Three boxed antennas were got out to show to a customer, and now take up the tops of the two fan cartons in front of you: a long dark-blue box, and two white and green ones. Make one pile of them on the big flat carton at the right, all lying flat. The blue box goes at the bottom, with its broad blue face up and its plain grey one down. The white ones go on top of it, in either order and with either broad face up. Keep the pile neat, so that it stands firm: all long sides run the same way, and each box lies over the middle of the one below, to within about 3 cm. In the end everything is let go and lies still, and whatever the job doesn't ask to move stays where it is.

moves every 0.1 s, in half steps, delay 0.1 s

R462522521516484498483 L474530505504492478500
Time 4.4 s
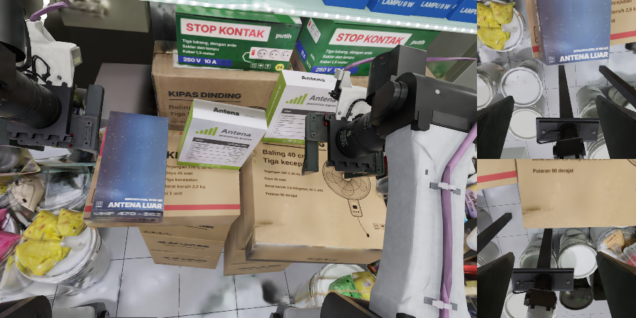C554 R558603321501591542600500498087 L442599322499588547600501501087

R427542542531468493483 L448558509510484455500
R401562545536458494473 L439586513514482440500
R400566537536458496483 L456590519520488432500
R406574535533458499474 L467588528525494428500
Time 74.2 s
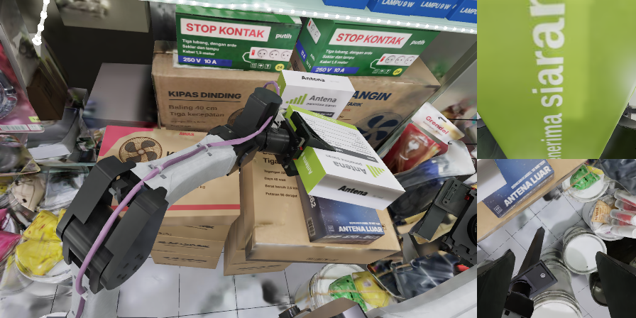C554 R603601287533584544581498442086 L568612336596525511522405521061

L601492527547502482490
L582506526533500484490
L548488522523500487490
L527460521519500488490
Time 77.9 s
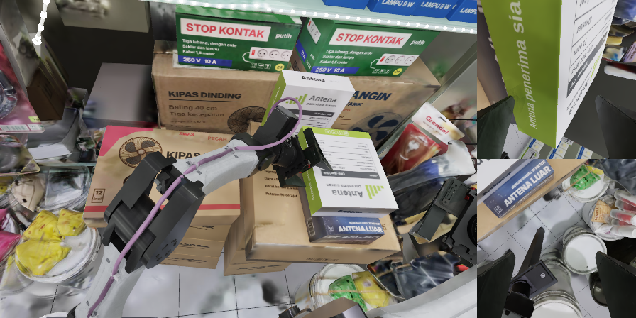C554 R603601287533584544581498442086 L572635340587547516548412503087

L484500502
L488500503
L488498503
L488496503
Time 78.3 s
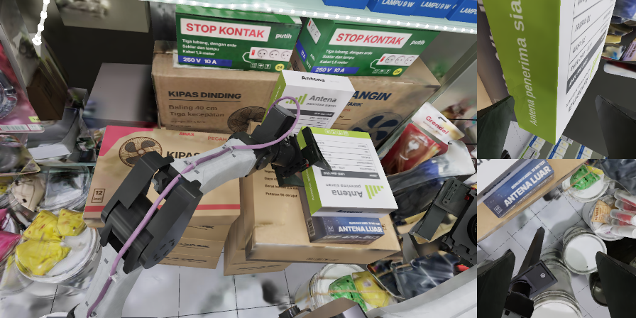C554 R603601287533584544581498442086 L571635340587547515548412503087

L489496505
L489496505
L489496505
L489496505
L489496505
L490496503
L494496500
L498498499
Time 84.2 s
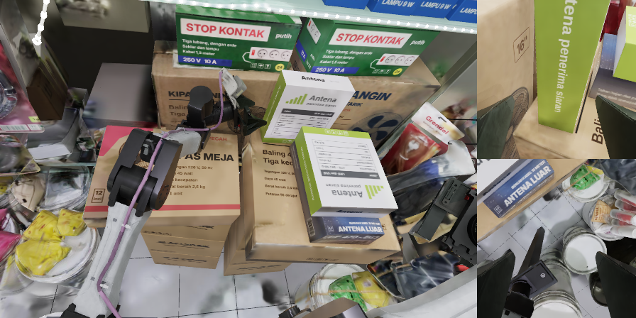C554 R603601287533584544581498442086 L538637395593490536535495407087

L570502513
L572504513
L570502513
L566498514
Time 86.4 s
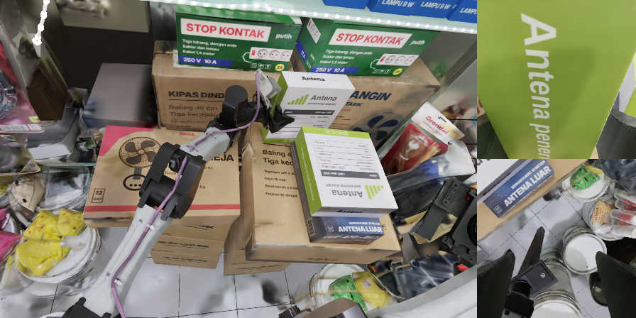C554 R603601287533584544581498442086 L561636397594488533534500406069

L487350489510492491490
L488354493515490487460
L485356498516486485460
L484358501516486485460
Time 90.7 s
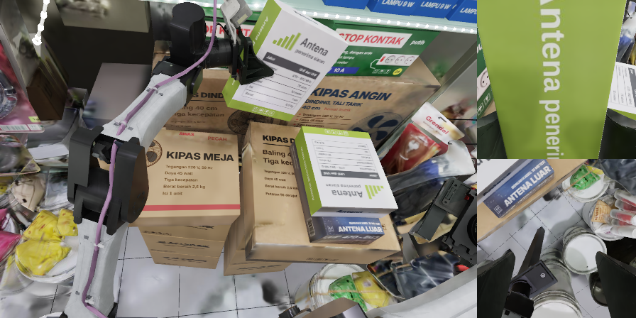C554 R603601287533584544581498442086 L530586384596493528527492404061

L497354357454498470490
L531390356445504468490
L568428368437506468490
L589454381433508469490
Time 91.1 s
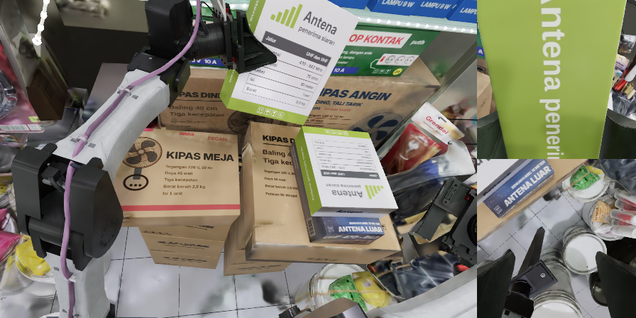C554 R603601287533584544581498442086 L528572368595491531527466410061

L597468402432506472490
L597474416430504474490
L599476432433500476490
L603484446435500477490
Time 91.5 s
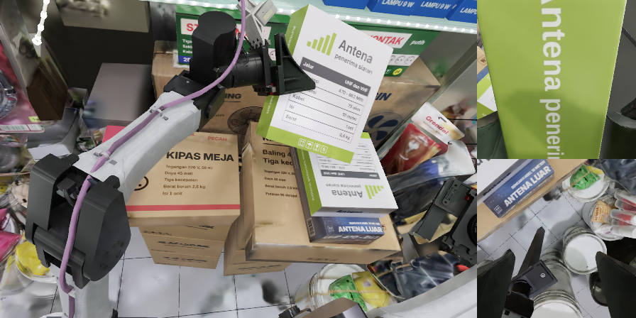C554 R603601287533584544581498442086 L548578355596495527517433428061

L608508463432500480490
L613526480429502483490
L610526491429500485490
L604506493435500483490
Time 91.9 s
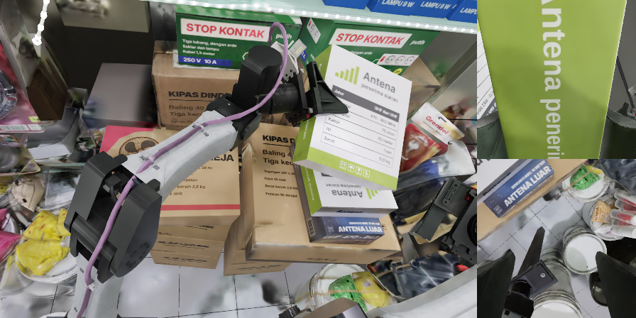C554 R603601287533584544581498442086 L568591350597504525514411457061

L583490493441498482490
L568482491444500481490
L537452490463500479490
L515426487482500480490
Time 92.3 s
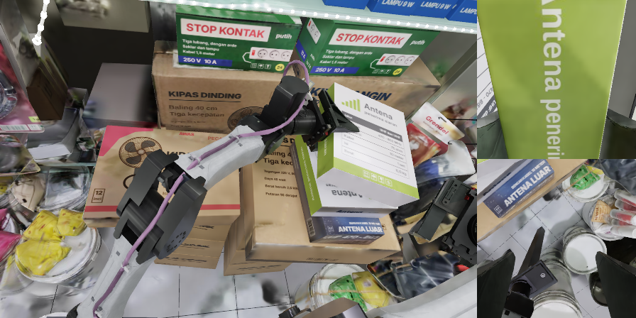C554 R603601287533584544581498442086 L582608352596514524517402490061

L502404485496500480490
L499390482505500480490
L498392480505500480490
L498398480505502482490
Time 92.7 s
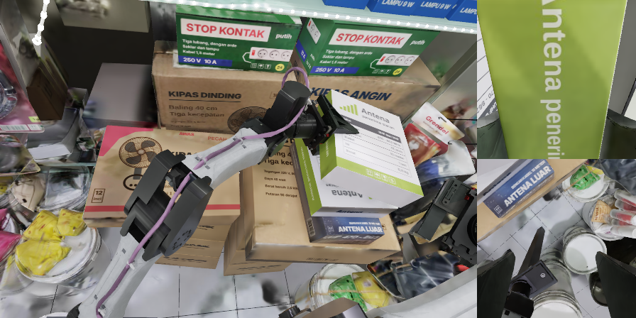C554 R603601287533584544581498442086 L583610352596515524516401497061

L498400480507502481490
L498398478507502481490
L498400478507502481490
L501408473507490481490
L503416468507480481490
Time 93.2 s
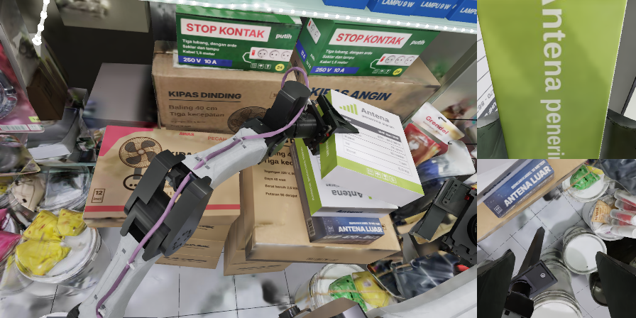C554 R603601287533584544581498442086 L584610353596515525516401497061

L504428462505470482490
L500428456503466482490
L496412464507470481490
L488398472509476479490
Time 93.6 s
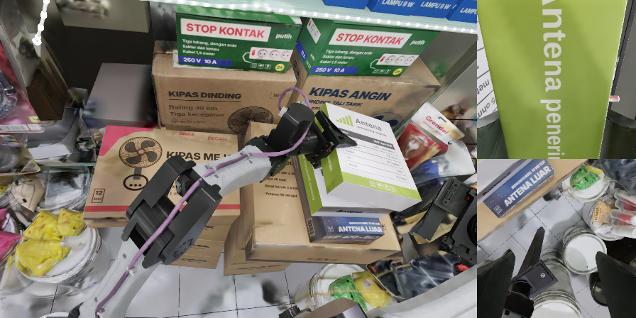C554 R603601287533584544581498442086 L587619350591517537518402499061

L482410482507484481490
L482426487505490482490
L482438487504492484490
L482452488503492489490
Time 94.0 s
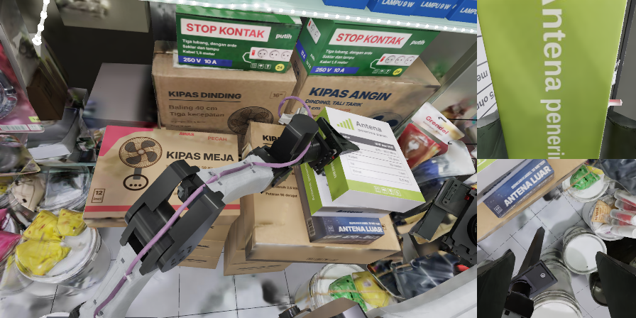C554 R603601287533584544581498442086 L587620348590515542517401499061

L485452490502492501514
L485454492502492514512
L486452494502492522523
L490446495509496524513
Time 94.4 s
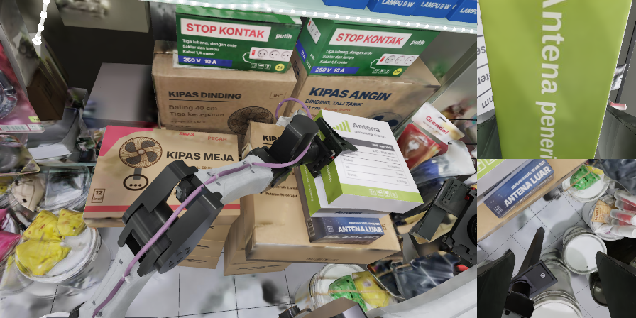C554 R603601287533584544581498442086 L586623348588520543521402503072

L473444491512498521510
L454446490514498521500
L442448487513498517500
L435446490513500515500
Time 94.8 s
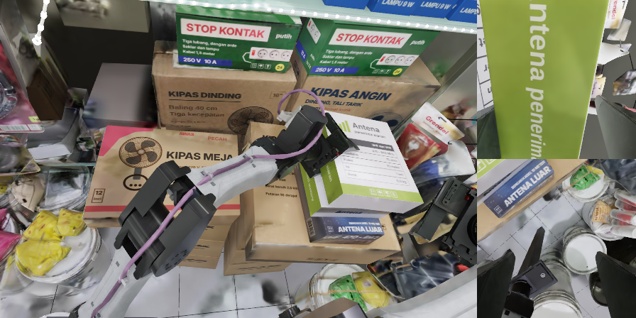C554 R603601287533584544581498442086 L584622347583535542537407505086

L431450493510498507500
L433450492511498501500
L445452491508500498500
L453454488508500498500
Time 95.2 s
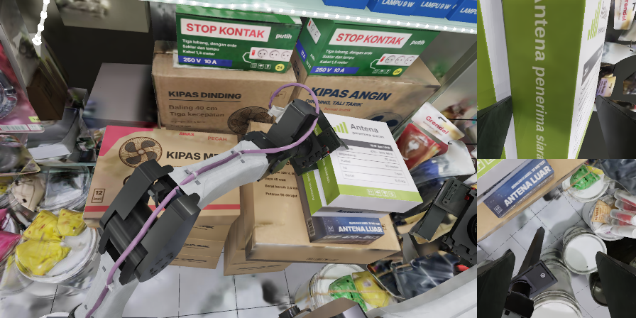C554 R603601287533584544581498442086 L576622347580540544543410504087

L459456487507502496500
L461458486507502496500
L465462485505502496500
L468476482
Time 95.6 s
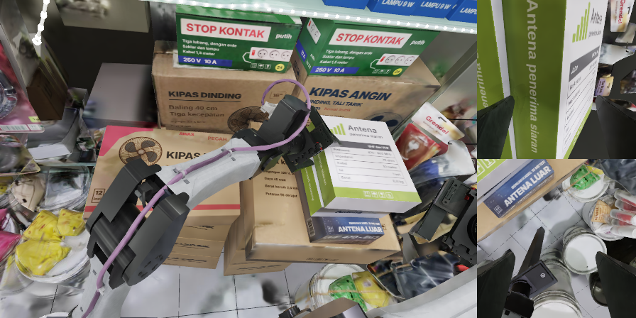C554 R603601287533584544581498442086 L572620348580539545543410503087

L469486480
L470488482
L476482482
L480476481
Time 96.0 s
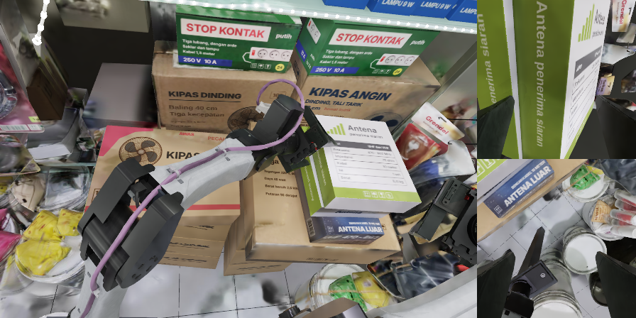C554 R603601287533584544581498442086 L569621348580540545543410503087

L484474480
L486474481
L486474481
L484476482
L484476482
L486476481
L486476481
L486476481
L486476481
L486476481
L486476481
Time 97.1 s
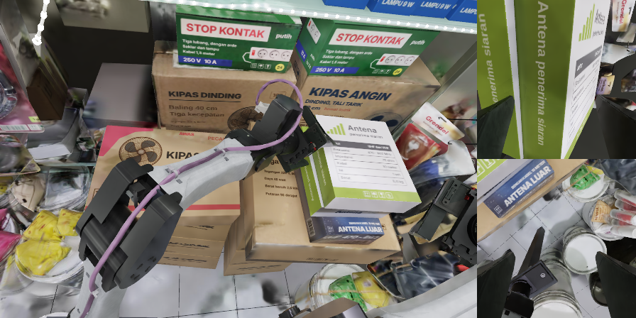C554 R603601287533584544581498442086 L569620348580540545543410503087

L488476487
L493484491
L497498497
L498508499
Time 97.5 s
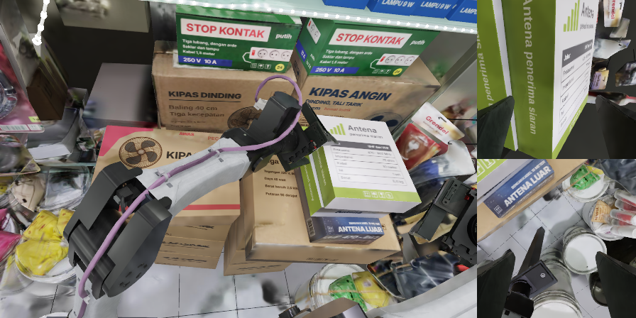C554 R603601287533584544581498442086 L567616346581537545541409501087

L498510499
L498510499
L498510499
L498508499
L498508499
L498506501
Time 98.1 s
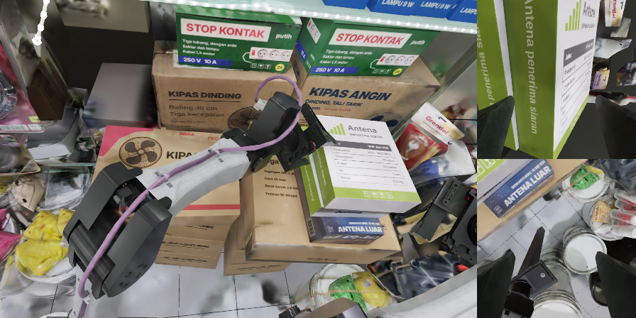C554 R603601287533584544581498442086 L567617346581538545542409501087

hold
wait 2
L467476501
L438450501500498500500
L412424504503496497500
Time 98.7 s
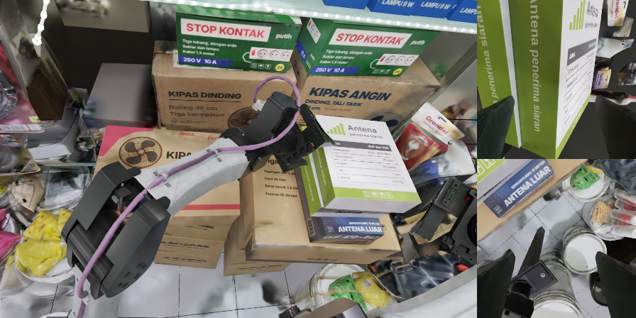C554 R603601287533584544581498442086 L565617346581540544543410502087

L405408504507496494500
L411422501503496497500
L416444499500494500500
L451474497
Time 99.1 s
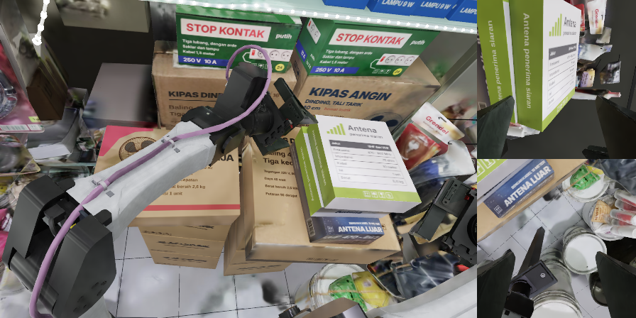C554 R603601287533584544581498442086 L548602347579536549541409502087

L480494497
L501510496
L503518497494504502500
L503516497
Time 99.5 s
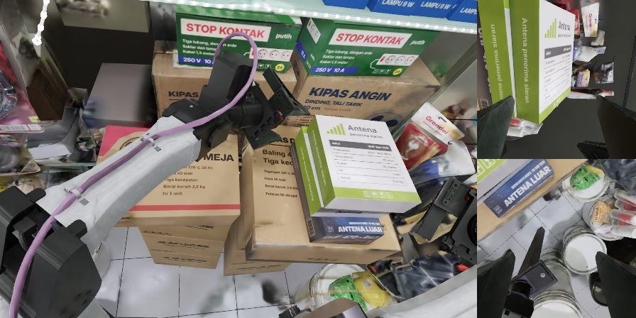C554 R603601287533584544581498442086 L543598347579535551540408502087

L504516499
L502516499
L502516501
L502516501
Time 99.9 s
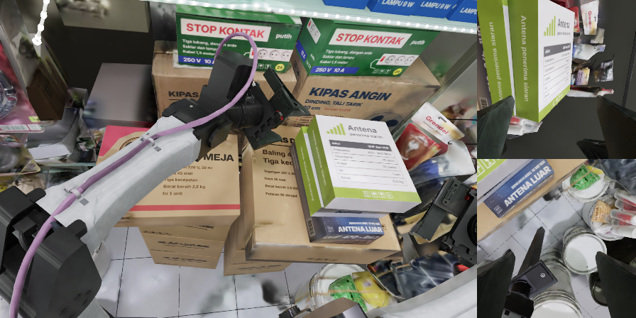C554 R603601287533584544581498442086 L544598347579535550540408501087

L502516501
L502516501
L502516501
L502514501
L503514503
L503512503
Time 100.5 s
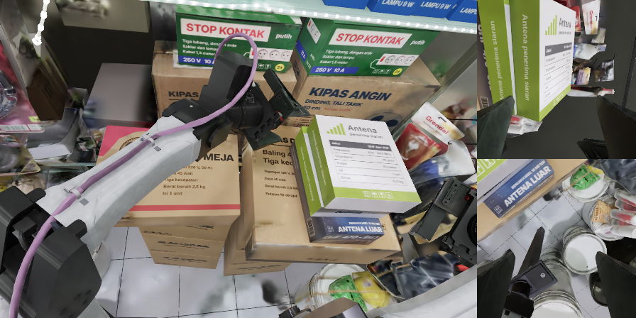C554 R603601287533584544581498442086 L544598347579536549540408502087

L503512503
L503512503
L503512503
L503512503
L501512504
L501510502
L501506502
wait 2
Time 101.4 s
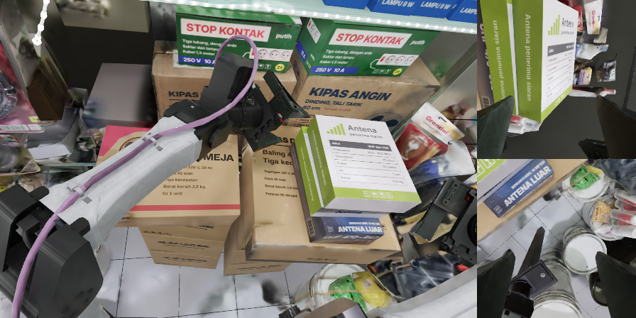C554 R603601287533584544581498442086 L544599347579537549540409503087

hold
hold
hold
hold
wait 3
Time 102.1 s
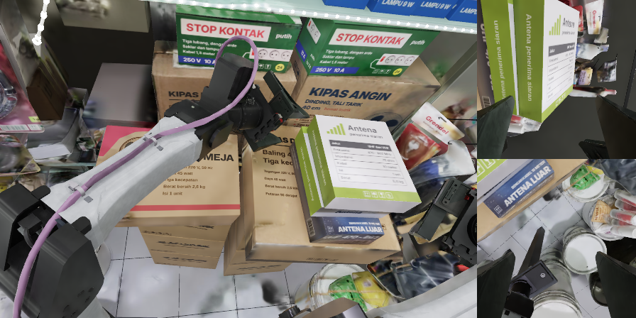C554 R603601287533584544581498442086 L544600347579537549541409503087

hold
hold
hold
hold
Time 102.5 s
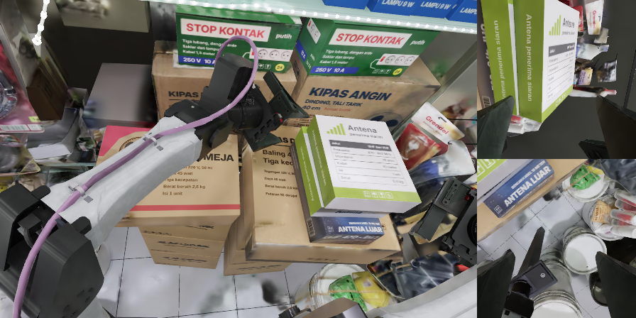C554 R603601287533584544581498442086 L544600347579537549541409503087

done
